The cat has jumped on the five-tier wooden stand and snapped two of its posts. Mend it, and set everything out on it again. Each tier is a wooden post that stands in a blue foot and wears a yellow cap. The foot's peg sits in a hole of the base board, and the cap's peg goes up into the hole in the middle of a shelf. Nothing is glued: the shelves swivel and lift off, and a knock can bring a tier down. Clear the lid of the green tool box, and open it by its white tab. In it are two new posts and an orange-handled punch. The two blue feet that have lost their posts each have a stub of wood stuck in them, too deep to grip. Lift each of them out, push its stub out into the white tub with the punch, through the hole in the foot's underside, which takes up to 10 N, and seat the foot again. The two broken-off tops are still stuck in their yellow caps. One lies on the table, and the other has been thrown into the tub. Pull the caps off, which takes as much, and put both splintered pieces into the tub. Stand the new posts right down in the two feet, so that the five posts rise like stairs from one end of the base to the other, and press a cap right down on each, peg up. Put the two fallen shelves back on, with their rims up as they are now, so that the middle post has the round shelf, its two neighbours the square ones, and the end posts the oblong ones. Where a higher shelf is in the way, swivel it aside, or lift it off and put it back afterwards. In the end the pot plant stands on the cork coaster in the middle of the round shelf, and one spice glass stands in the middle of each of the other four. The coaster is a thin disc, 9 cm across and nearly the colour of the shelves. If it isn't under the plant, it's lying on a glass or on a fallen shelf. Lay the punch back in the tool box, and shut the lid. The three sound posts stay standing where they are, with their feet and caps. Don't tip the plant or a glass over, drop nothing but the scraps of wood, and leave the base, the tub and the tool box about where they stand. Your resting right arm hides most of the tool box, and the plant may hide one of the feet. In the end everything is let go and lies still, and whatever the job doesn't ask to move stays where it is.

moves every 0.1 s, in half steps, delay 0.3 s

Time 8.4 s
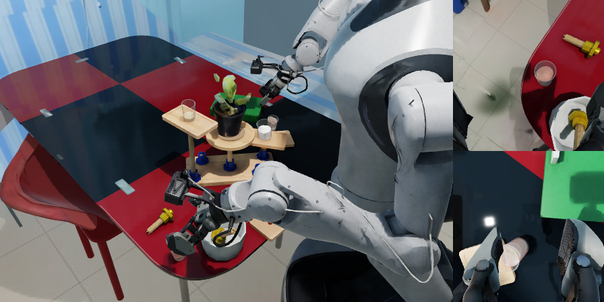C539 R533687553440580511521503598051e610571565 L474668385422561517520499598121e595659368

R436530518512504532500
R462516506505502517500
R486510497
R497502497
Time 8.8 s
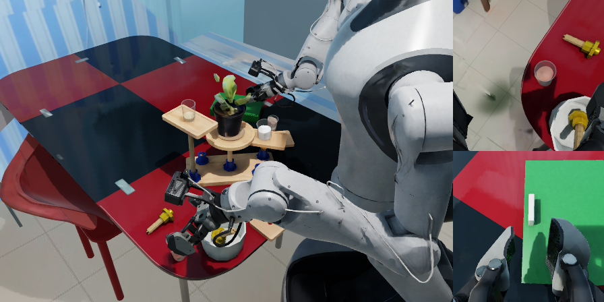C539 R518691562417551523527500596032e604589570 L474668385422561517520499598121e595659368

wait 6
R492518504501500503500 L510506514500506500500
R483538507 L517510529499510502500
R477540505 L530518549499518502500
R475528504 L538522560499522502500
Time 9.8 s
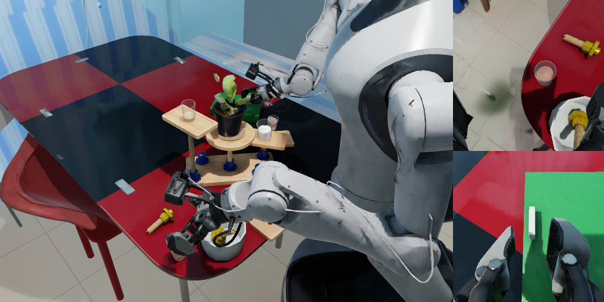C539 R515693562415547524528500596032e601595570 L474668386422561517521499598121e596659368

R477514505 L546526567499526502500
R479508505 L551528573499528502500
R487504502 L553530574499528502490
R494500500 L552528575499528502490
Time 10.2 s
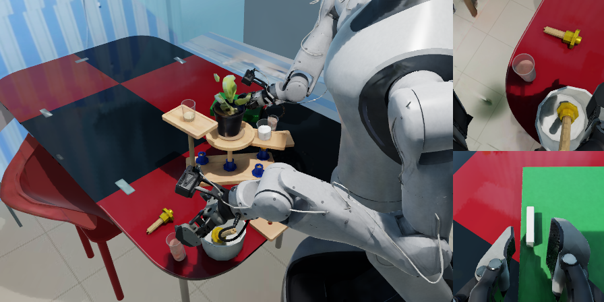C539 R511700564415547525528500596032e598601570 L480672395424559527533500594121e602658367

R496498499501500503468 L552528575499530502473
R498498499501500503468 L552528575501530503479
R498498499500500500480 L553532574499528502467
R500498500500500500492 L553532574499528502477
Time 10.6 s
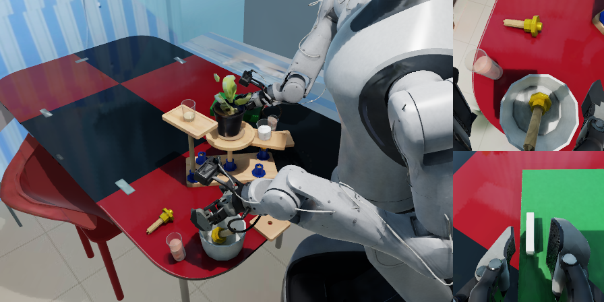C539 R509701564415546525528500596026e597603570 L489677410429558541551501586109e608656365

R500498500500500500492 L553530574501528503467
R500500500500500500492 L553532572501528503478
R501484504486500504492 L555534572501530503480
R502468507471500509492 L555532574501530503490
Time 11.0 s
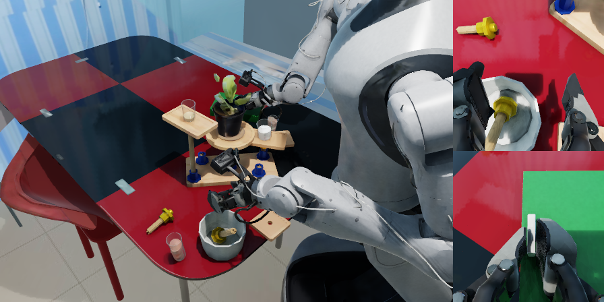C539 R509700564415546525528500596009e597603570 L499682425437555555567503574070e611655362

R505450517459500513492 L553532572499528502494
R506442525451500513492 L551530573501528503500
R508440532449500514492 L553530574501530503500
R510442537449500514492 L553532572501530504500
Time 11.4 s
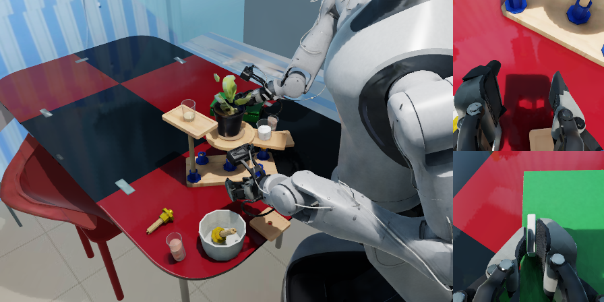C539 R509696565413545518528516595009e599599570 L509688440448553567581504559046e611654360

R512448544449500514492 L552530569501528504500
R513454549449500514492 L552532569501528503500
R512460555449502514492 L544528562503526503500
R514464558449502514492 L538524554501522503500
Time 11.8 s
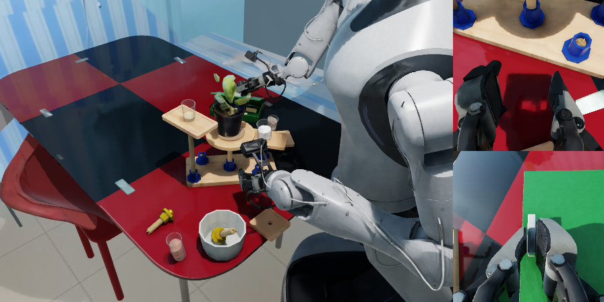C539 R510685571408540501524553581009e604590570 L520693455461551577591506542045e608655360

R514472562450500516492 L530518540501516503500
R512476562450502510492 L524510534502514501500
R505486540471500511492 L513508517500508500500
R507486551461502516492e550586486 L502502507
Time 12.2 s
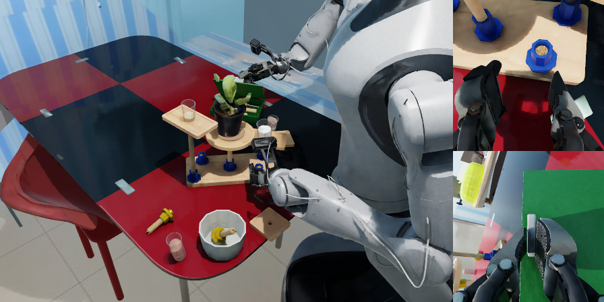C539 R513677580405528488518583554009e605589570 L528698466474550583596508526045e603657361

R512486568444502521492e538612482
R516490582428502525492e540658465
R516494586414502529492e522700448
R510500569410500534491e497712442
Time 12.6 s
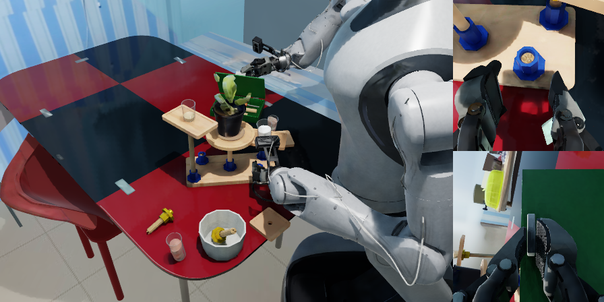C539 R515675587404523483515591539009e609596569 L530700469477550584597508522045e602657362

R497504544406496539490e462716438
R482504515409492542490e432704440
R470502496415490544490e401684444
R461498478431488539518e403644456
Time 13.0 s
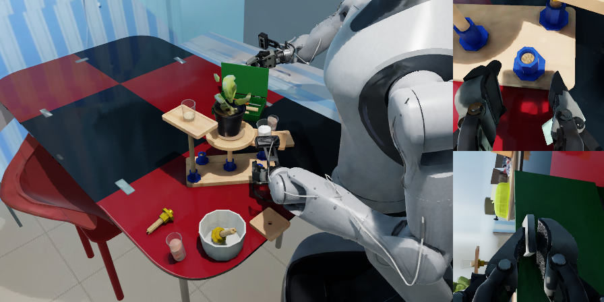C539 R522675603403521486518595525011e616607566 L530700469477550584597508522045e601657362

R456492468450488533518e414600466
R462492470471490524515e440556479
R477492492492498510500
R519494507
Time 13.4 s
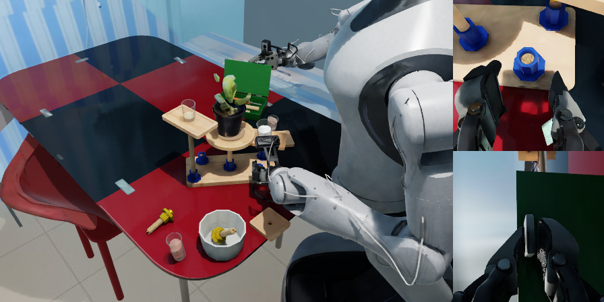C539 R523676607402504481505600494018e612625561 L530700469477549584597508522045e601657362

R545492510
R555494511505500491500
R552494510510500484500
R537472509524490473500
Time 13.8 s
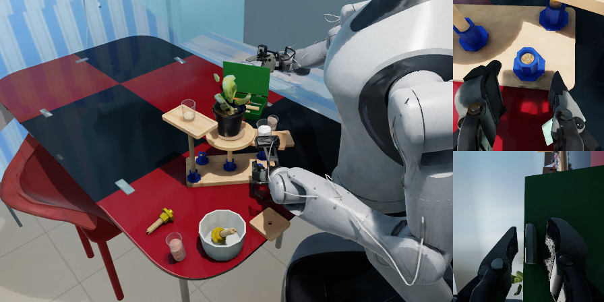C539 R522675605402495479498599485027e607630559 L530700469477549584597508522045e601657362

R523454508535482461500e539370539
R500440489542472460500e525364532
R491438471546464459500
R480450448554460453500e540396501
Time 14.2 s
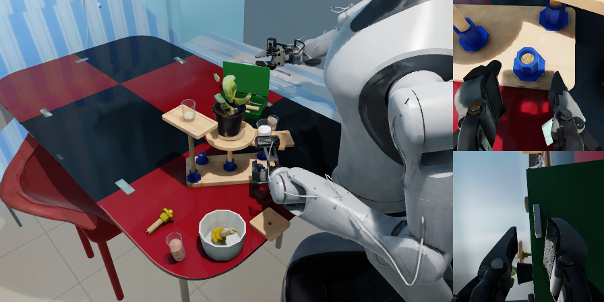C539 R531671608403510478511599497027e615618562 L530700469477549584597508522045e601657362

R470458434561460453500e545410492
R469476426569462454500e547424487
R471492426570466459500e537438485
R476516428561472466500
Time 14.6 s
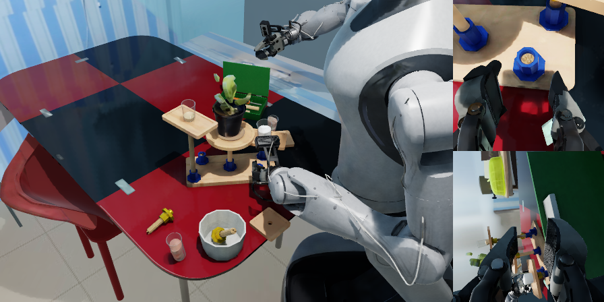C539 R529664603414540468533591526027e621600565 L530700469477549584597508522045e601657362

R483540433556478469500
R486556438556480469500
R483562439557478471500
R484574443556476473500
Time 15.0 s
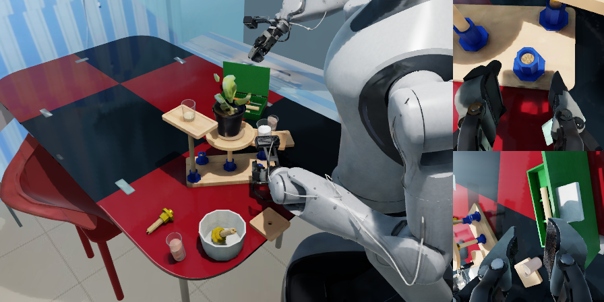C539 R525666592438576481546556569027e626590564 L530700469477549584597508522045e601657362

R484582442556474473500
R488586445554474474500
R488586443549474475500
R492572451537480479500
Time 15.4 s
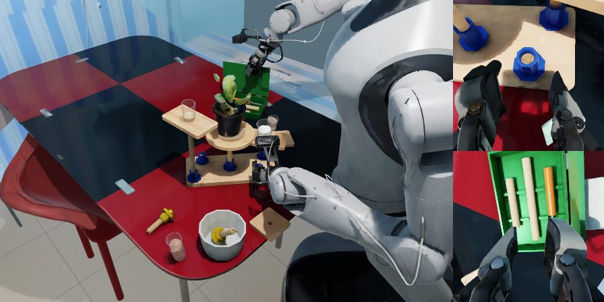C539 R522681584458589515542504591027e619589566 L530700469477549584597508522045e601657362

R492556455527484484500
R498530476513492492500
R500514483
R502504494
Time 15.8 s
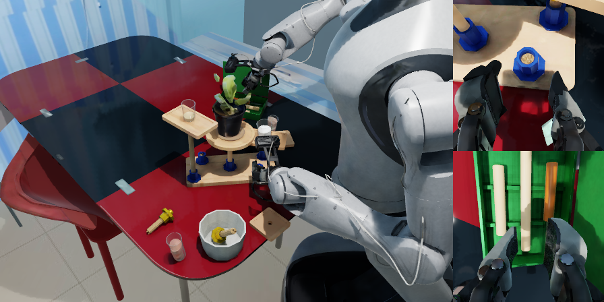C539 R520693577466587536530474592027e607592569 L530700469477549584597508522045e601657362

R503502497
R503502497
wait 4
R501510515496506486500
R502518530492512474500
R490520552491518465500
R488524559489522458500
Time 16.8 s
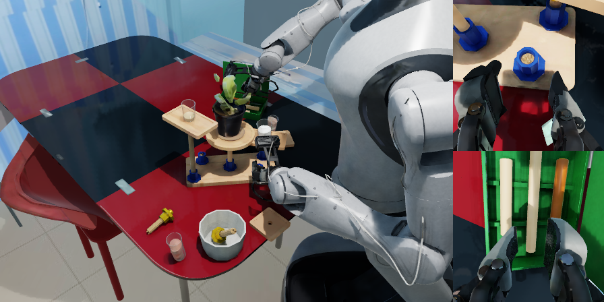C539 R521697575470588537526470592027e602595570 L530700469477549584597508522045e601657362

R485520550490518467500
R483514536493514476500
R491506520498508489500
R489500507
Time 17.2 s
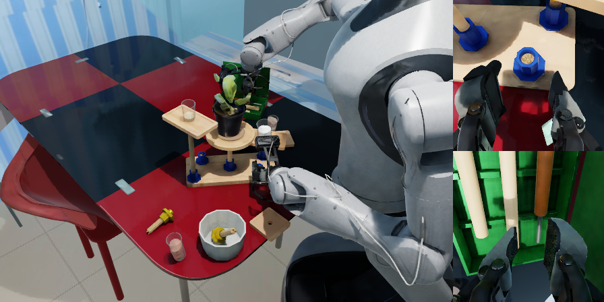C539 R523702584499595532529469591027e592600570 L530700469477549584597508522045e601657362

R496498501
R497498503
R497498503
R497498503
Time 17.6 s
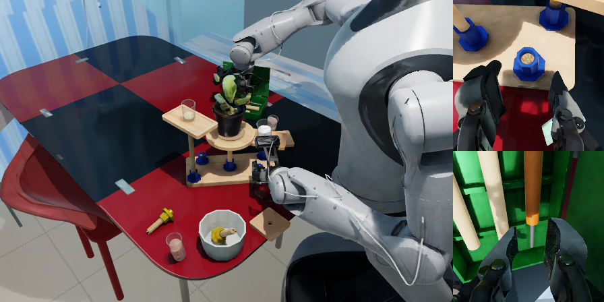C539 R522703587508595530531469590027e585603569 L530700469477549584597508522045e602657362

R497498501
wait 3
R495518507 L505482498501500503500
R493536513 L508464494504502506500
R502542513 L512440491506504506500
R507540509 L512428489507504509500
R508530507 L507412492509504512500
R507524505 L504408495509506512500
R505514504 L498404499509506512500
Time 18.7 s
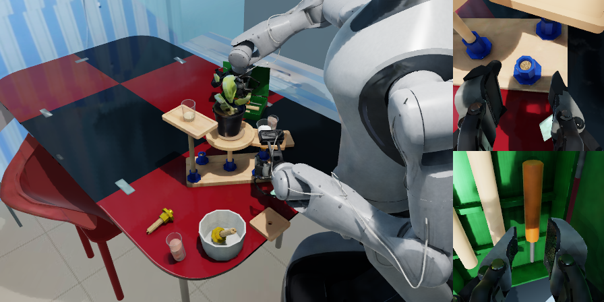C539 R520709589507595530532469590027e583605568 L532691469477546586597511520045e603656360

R506508502 L493406502509506512500e476500485
R506504500499498497473 L489404507509506512495e466504488
R506504500499498497473 L488404511508506513495
R504502499501500498484 L488404515510506514494
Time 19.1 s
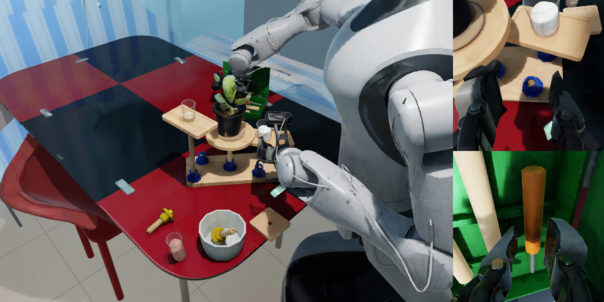C539 R520712590507595530532469590027e581606567 L533673468477539589597516517045e603656358

R503502499500500500485 L487404519511506512500
R501476490500500500485 L484404522509504512495e445510517
R500450483500500500485 L483404526509504512500e436508520
R492422474498492512490 L484408535511506512500
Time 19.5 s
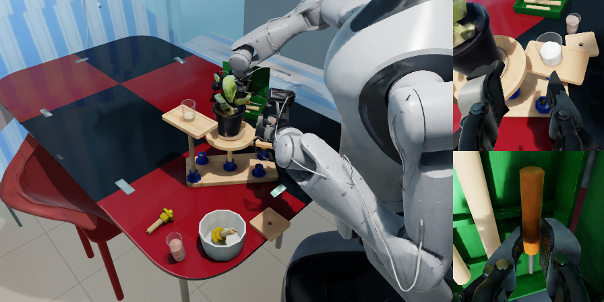C539 R520712591508595530531469590016e582606567 L531655471479531592596523515039e597657358

R485406471498486525490 L482410540511506510500
R484406461496476541490 L479418548510506508500
R479412450495468556490 L476424555510506508500
R486418436493466557490 L472434562508508507500e419490556
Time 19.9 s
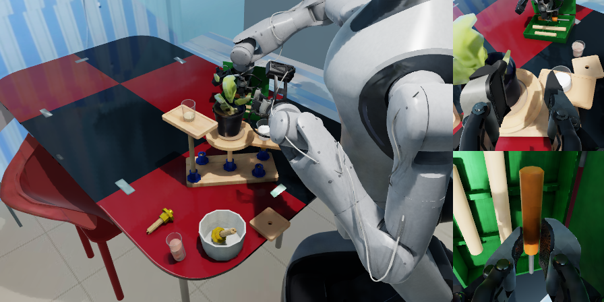C539 R520702586503596529529471591016e588602569 L527636477480524595595529513035e585659365

R490420431493466557490 L468440567509508505500e417482556
R490422425493466557490e587438475 L463450570507508505500
R490420425495468556490e571440474 L462456573508510503500
R493422423494466553490 L464466566506510502500
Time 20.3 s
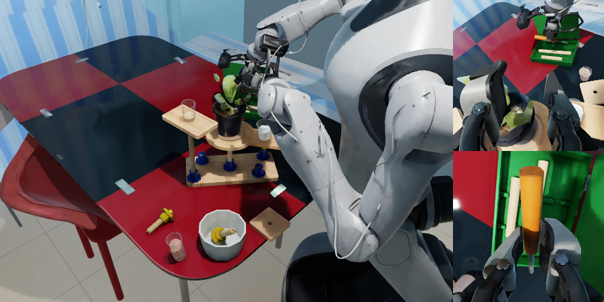C539 R514685574460589521515484598016e609592569 L522622488483517597594532511035e572658377

R494422421494464553490 L466472556504508501500
R493420423494466553490 L473480541e451472519
R492418419492466554490 L478484533504502501500e456476506
R490416418490464554490 L490496518
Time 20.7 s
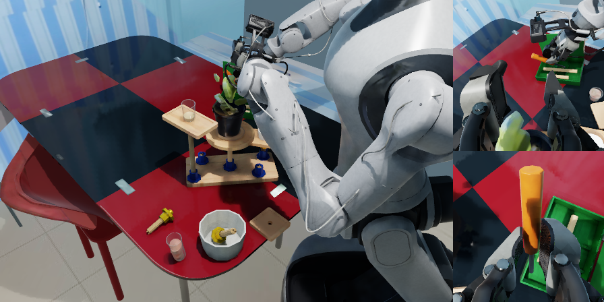C539 R509668557424565501494491599016e622582565 L515614502489512599594533506035e560653387

R492416419490464554490 L494504504
R491414423492464554490
R490416420490462554490e459520520
R489418422490462552490e447524524 Le487494489
